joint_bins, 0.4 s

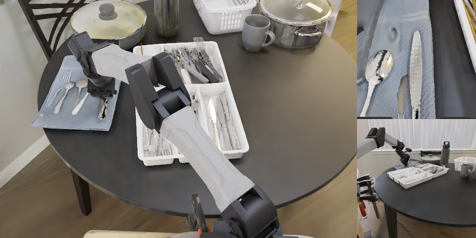R joints 41 162 142 -39 22 35, 490 378 38, 61 4 -79, 1 -100 -4, 8. Camera -354 125 819, 70 3 -71, 5 -100 0

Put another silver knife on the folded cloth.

128 128 130 128 128 128 0
